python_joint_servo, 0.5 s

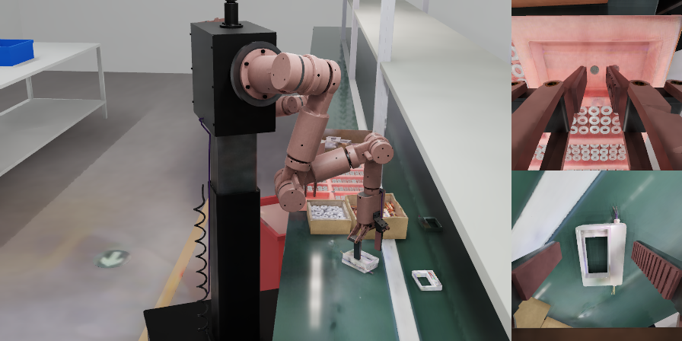R joints -101 109 113 -125 -5 109 55, 301 -337 39, 0 -1 -100, -93 -36 0, 78. L joints -101 -113 145 -91 0 107 38, 311 124 47, -1 0 -100, -94 33 0, 23. Torso joints 181. Base. Camera -452 -1706 849, 28 90 -34, 96 -29 0
right.servo_j([-1.754, 1.903, 1.968, -2.183, -0.084, 1.907, 0.952])
right.gripper.move(0.078)
left.servo_j([-1.765, -1.978, 2.535, -1.580, 0.009, 1.874, 0.657])
left.gripper.move(0.023)
torso.move(0.181)
base.move(0.000, 0.000, 0.000)

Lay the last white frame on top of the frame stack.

right.servo_j([-1.696, 1.878, 2.064, -2.138, -0.064, 1.917, 0.967])
right.gripper.move(0.079)
left.servo_j([-1.784, -1.987, 2.530, -1.618, -0.001, 1.927, 0.654])
left.gripper.move(0.024)
